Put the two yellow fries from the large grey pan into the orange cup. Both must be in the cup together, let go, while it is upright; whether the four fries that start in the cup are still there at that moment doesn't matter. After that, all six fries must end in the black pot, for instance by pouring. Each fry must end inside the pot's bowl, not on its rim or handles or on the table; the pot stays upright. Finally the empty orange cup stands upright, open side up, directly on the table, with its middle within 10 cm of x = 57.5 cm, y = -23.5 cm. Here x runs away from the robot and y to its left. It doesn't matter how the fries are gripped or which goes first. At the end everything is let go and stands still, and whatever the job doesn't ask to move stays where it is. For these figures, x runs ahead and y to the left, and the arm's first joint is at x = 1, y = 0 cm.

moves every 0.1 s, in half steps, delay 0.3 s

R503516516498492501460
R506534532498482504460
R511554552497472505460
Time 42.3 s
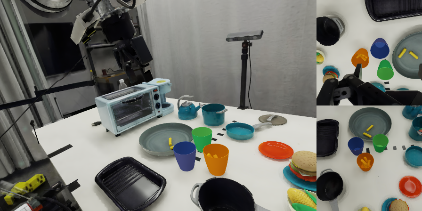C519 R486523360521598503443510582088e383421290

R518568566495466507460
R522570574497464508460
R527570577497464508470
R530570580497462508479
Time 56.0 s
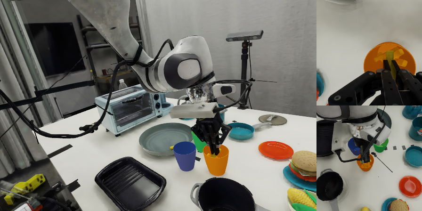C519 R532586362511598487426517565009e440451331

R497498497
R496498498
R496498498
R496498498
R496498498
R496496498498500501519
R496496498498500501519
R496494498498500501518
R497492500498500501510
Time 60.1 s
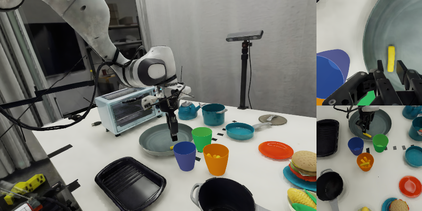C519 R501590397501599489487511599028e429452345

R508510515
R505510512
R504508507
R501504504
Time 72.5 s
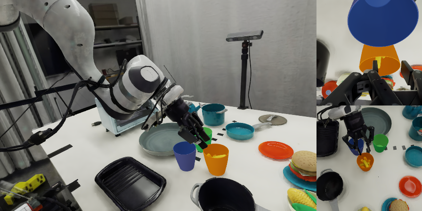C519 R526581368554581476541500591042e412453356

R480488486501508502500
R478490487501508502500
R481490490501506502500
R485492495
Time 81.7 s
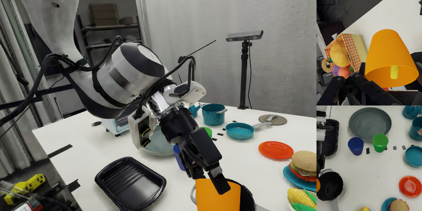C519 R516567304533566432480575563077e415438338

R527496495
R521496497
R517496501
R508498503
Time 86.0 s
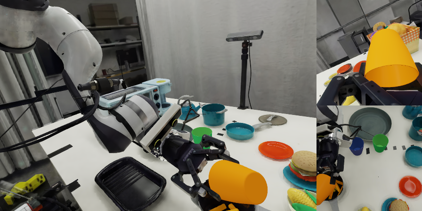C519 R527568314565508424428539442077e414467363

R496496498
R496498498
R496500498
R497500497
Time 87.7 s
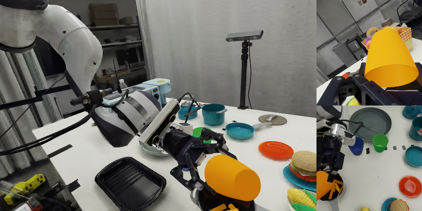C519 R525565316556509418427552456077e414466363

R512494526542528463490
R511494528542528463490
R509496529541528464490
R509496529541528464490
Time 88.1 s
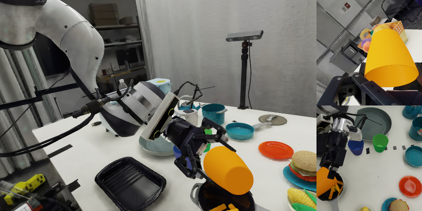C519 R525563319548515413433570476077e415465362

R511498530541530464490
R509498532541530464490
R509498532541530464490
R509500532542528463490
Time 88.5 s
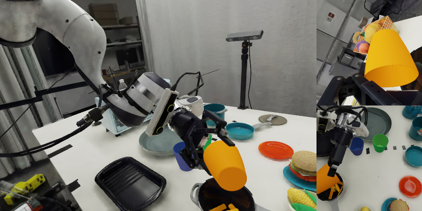C519 R526563323539524411445583498077e417463361

R508500533542528463490
R509500535542528463490
R511502533542528463490
R512504535543528465490
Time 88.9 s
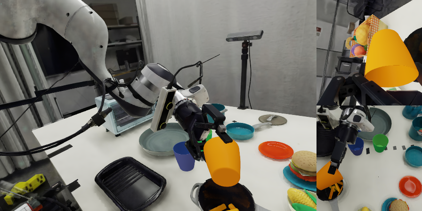C519 R526562326532535412461590521077e418461359

R515504535543528465490
R515506535543528465490
R517504535542528463490
R517504535542526463490
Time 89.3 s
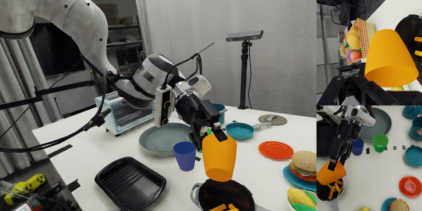C519 R526562331526545415480589541077e419458357

R517504535542526463490
R516502534542526463490
R514504531542528463490
R511504528542528463490
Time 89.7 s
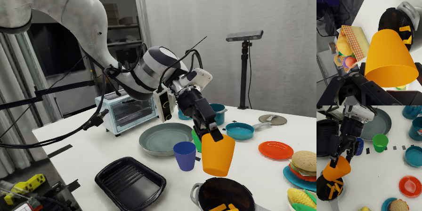C519 R526563335524556421501581558077e419456354

R510506526543528465490
R507508526543528465490
R504508526543528465490
R502508527542528463490
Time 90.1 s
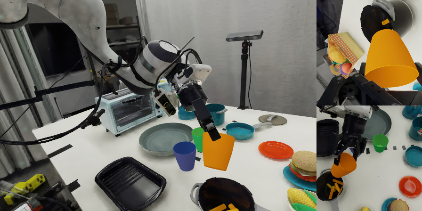C519 R528564340524566429523567570077e419453352

R501508526542528463490
R500510527541528464490
R498512525541528464490
R500514524541528464490
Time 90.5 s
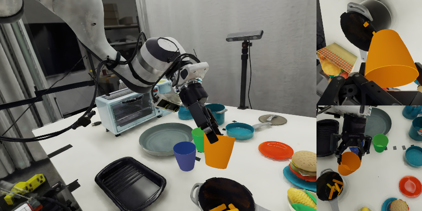C519 R529566344527574439543547577077e418450350

R500516524542528466490
R500532527540526467490
R499546530537524470490
R501560523526516478490
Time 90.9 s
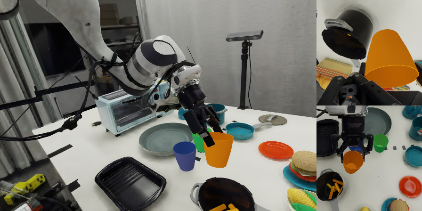C519 R530569347533579449560524576077e417449350

R505566514515510484490
R508566509508504491490
R511562509505502493490
R514552507503502495490
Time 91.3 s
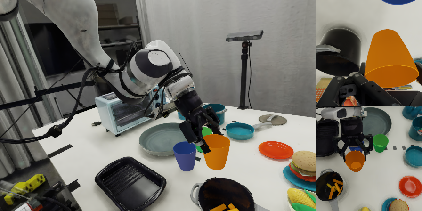C519 R529575351538582458570505572077e416450351

R517542507505502496490
R521534508505500496490
R522528510505500496490
R523526511505500496490
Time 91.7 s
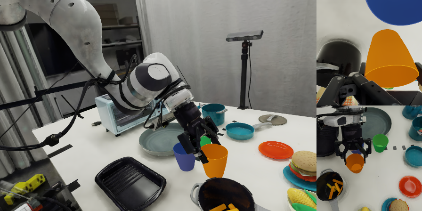C519 R527583351539582458571503571077e417454354

R520528511505500496490
R520530511505500496490
R520526511505500496490
R520520511503500495490
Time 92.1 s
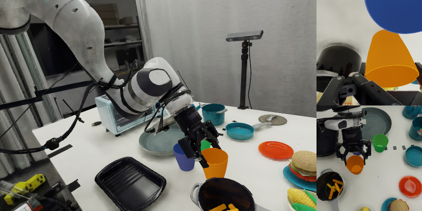C519 R527586350538582458571503571077e418456355

R520514511503500495490
R520510511505500496490
R519508513505500496490
R518508511505500496490
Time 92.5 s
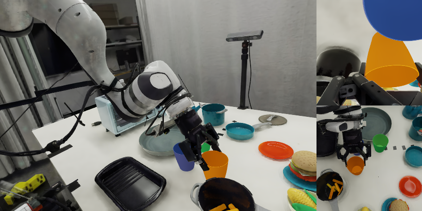C519 R528588350539582458571503571077e419458356

R515508508
R512508505
R507506502
hold
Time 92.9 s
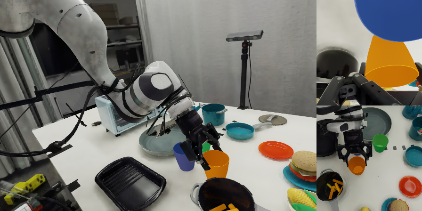C519 R529588351540582459571501571077e419458356

hold
hold
hold
hold
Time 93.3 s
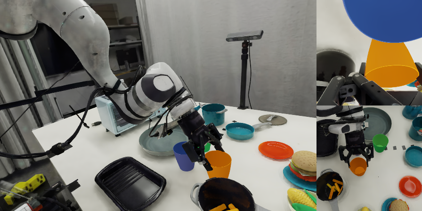C519 R530589352540582459571500571077e420460357

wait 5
R497498500500500500514
R497498500500500500512
R496498501500500500512
R496498501500500500507
R497498500
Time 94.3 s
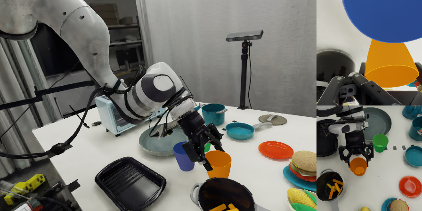C519 R530589352540582460571500571079e420460357

R497498500
R485488513
R471480525
R455456539
R441432548
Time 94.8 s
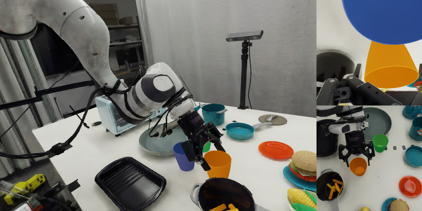C519 R530590352540582460571500571089e420459357

R439406543
R441388533
R452390518
R458400507500504506500
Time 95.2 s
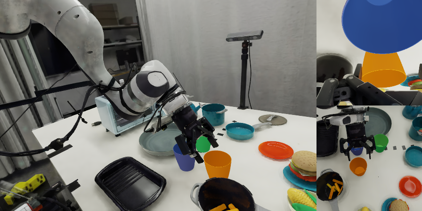C519 R526586359542582460570499572089e415457357

R469434495500504506500
R477460489
R484482485
R487490485
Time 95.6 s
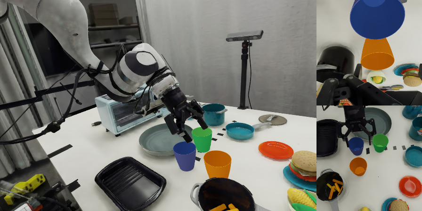C519 R521572365542581460570499571089e407449354

R489490488
R491490489
R493488492
R493490495
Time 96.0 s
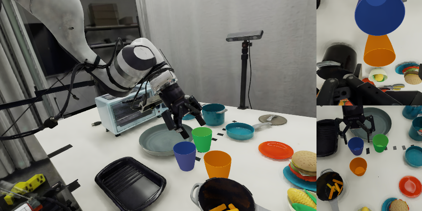C519 R519569365541582460571499571089e406446351

R496494498
R497498500
hold
hold
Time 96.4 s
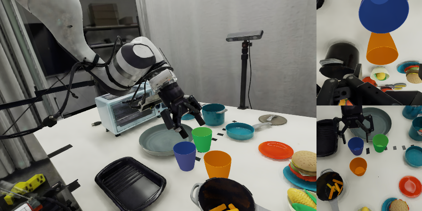C519 R519568364540582459571500571089e406445350

hold
hold
hold
hold
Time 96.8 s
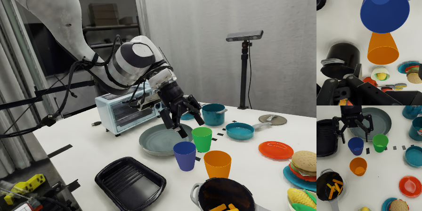C519 R518568364540582459571501570089e406445350

hold
hold
hold
hold
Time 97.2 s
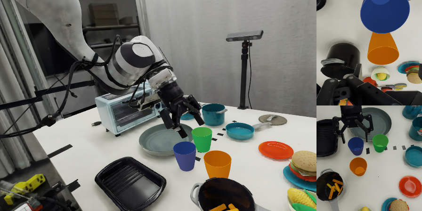C519 R518568364540582459571501570089e406445350

hold
hold
hold
hold
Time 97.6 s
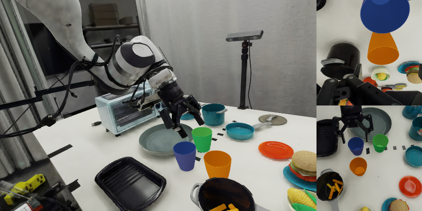C519 R518568364540582459571501570089e406445350

hold
hold
hold
hold
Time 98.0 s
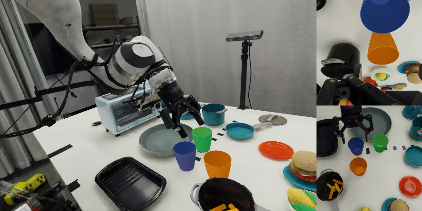C519 R518568364540582459571501570089e406445350

done
